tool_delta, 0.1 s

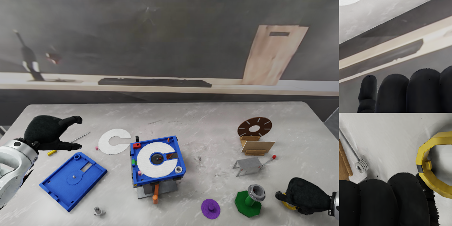R 453 693 266, 8 99 8, 71 0 -71, 55, tips -15 -113 191, 1 -183 200, 2 -129 114, 45 -151 89, 21 -128 75. L -322 486 391, 36 85 38, -16 -34 92, 68, tips -51 114 210, -45 192 197, -16 130 115, -2 131 104, 11 127 97. Camera 711, 0 70 72, 100 -1 0

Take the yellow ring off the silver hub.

R499501505499500501489t499500500i500499500 L500500500500500500502t500500500i501499500
